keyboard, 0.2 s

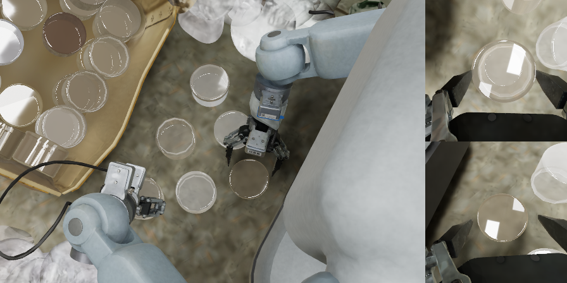R 87 1032 171, -15 77 -63, -97 0 24, 101. L -162 997 111, 6 97 25, 97 1 -25, 92. Camera 1067, 0 97 23, 100 0 0

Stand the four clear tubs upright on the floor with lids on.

L> f2 x20
